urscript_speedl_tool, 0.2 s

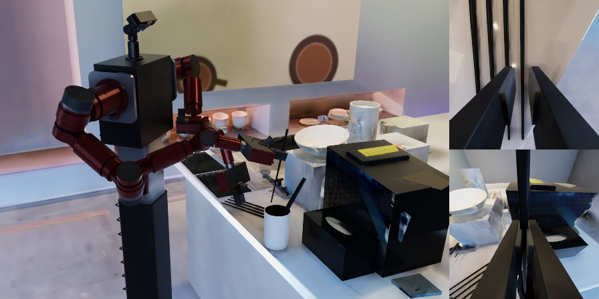R 195 583 1537, 92 31 26, 26 1 -96, 4. L 63 875 1785, 27 94 -21, -62 0 -79, 13. Camera 915, 0 34 94, 100 0 0

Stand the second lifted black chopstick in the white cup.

speedl(in_tool([-0.052, 0.001, 0.016, 0.00, 0.00, 0.00]), a=5) # right
rq_move(255) # right
speedl(in_tool([0.001, 0.001, -0.001, 0.00, 0.00, 0.00]), a=5) # left
rq_move(215) # left
